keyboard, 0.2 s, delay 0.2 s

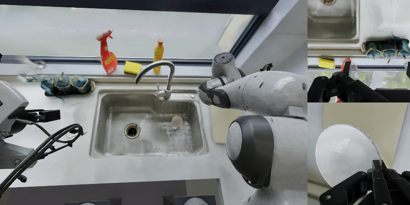R 432 760 432, 38 92 2, -92 38 -3, 4. L -312 469 188, -1 88 48, -100 0 -3, 89. Camera 867, 6 89 45, 100 -7 0

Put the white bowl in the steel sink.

R> x4
